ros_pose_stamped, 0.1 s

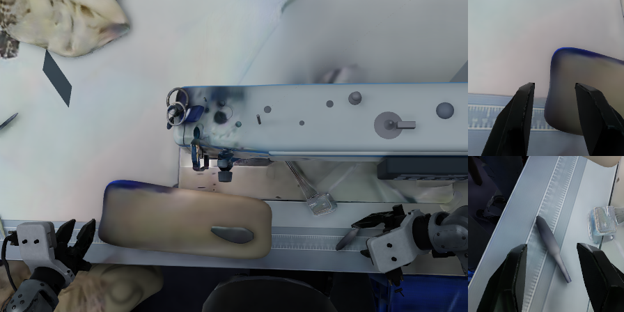R 149 -121 41, -11 68 -72, 92 34 18, 39. L 145 342 65, 75 -11 -65, 4 -98 21, 33. Camera 152 3 861, 15 11 -98, 5 -99 -10
right_pose: {position: {x: 0.1494, y: -0.1207, z: 0.0409}, orientation: {x: -0.504, y: -0.779, z: -0.277, w: 0.251}}
right_gripper: {position: 0.0394}
left_pose: {position: {x: 0.1453, y: 0.3423, z: 0.0650}, orientation: {x: 0.907, y: 0.060, z: 0.407, w: 0.090}}
left_gripper: {position: 0.0331}

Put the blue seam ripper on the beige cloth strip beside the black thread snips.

right_pose: {position: {x: 0.1490, y: -0.1210, z: 0.0395}, orientation: {x: -0.505, y: -0.779, z: -0.275, w: 0.251}}
right_gripper: {position: 0.0405}
left_pose: {position: {x: 0.1453, y: 0.3420, z: 0.0650}, orientation: {x: 0.907, y: 0.060, z: 0.407, w: 0.091}}
left_gripper: {position: 0.0333}
